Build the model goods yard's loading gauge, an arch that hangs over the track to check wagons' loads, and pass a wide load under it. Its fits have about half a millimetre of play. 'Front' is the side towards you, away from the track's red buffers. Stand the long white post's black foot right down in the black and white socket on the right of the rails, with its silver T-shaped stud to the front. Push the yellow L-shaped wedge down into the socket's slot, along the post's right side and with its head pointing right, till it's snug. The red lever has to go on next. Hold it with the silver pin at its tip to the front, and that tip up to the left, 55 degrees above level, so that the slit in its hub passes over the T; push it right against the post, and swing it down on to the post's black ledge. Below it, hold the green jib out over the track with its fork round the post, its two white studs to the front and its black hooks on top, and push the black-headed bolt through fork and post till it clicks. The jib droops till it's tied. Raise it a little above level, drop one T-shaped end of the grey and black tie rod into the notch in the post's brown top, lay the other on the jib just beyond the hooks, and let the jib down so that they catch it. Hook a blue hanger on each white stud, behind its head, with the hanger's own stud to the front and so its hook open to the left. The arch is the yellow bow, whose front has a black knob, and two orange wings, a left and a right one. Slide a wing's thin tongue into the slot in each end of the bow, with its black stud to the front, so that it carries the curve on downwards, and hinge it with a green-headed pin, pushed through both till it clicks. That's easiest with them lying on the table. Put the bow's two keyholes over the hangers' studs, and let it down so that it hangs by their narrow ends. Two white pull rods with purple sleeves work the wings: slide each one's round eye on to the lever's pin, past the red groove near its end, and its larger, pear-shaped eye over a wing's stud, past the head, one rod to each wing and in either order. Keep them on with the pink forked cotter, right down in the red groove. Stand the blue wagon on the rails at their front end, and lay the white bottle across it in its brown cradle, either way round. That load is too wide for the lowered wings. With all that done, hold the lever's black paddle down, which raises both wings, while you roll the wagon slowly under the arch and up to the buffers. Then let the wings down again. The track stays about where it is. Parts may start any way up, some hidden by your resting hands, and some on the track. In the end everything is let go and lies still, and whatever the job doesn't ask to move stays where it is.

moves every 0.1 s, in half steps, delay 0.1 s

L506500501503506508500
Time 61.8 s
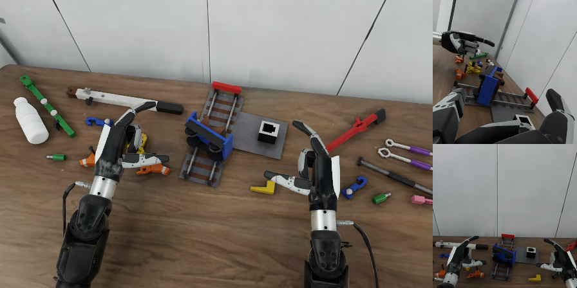C562 R536659329415499553549462578101e545676219 L469658342597482516478461590101e426677239

L508502503504510514500
L511500506505516523500
L515498506508520529500
L517496508509522533460
